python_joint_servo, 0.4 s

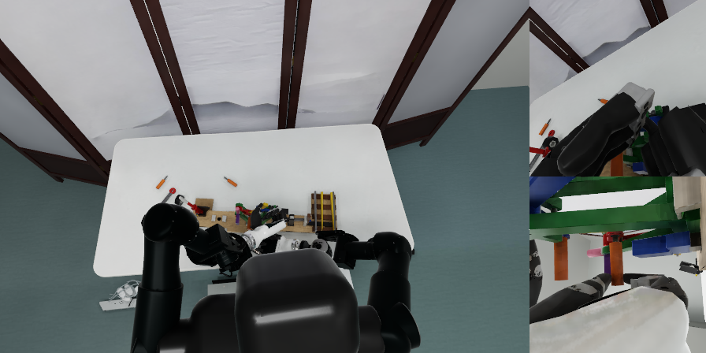R joints 51 -15 -15 76 63 19 -1, 355 44 88, 58 69 42, 3 50 -86, 12, tips -18 144 183, -14 176 188, -25 143 149, -46 148 144, -68 151 138. L joints -116 -3 46 -113 145 -30 35, 395 -14 174, 89 16 -43, -9 -85 -52, 26, tips 44 119 189, 45 184 194, 49 130 149, 69 135 140, 89 138 130. Camera -7 12 1143, 47 -3 -88, -7 -100 0
right.servo_j([0.891, -0.262, -0.254, 1.329, 1.102, 0.331, -0.024])
right.gripper.move(0.012)
right.move_thumb(-0.018, 0.144, 0.183)
right.move_index(-0.014, 0.176, 0.188)
right.move_middle(-0.025, 0.143, 0.149)
right.move_ring(-0.046, 0.148, 0.144)
right.move_little(-0.068, 0.151, 0.138)
left.servo_j([-2.027, -0.054, 0.808, -1.966, 2.524, -0.527, 0.610])
left.gripper.move(0.026)
left.move_thumb(0.044, 0.119, 0.189)
left.move_index(0.045, 0.184, 0.194)
left.move_middle(0.049, 0.130, 0.149)
left.move_ring(0.069, 0.135, 0.140)
left.move_little(0.089, 0.138, 0.130)

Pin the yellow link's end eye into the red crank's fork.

right.servo_j([0.893, -0.255, -0.250, 1.307, 1.110, 0.334, -0.040])
right.gripper.move(0.000)
right.move_thumb(-0.018, 0.144, 0.184)
right.move_index(-0.014, 0.175, 0.188)
left.gripper.move(0.032)
left.move_index(0.045, 0.183, 0.194)
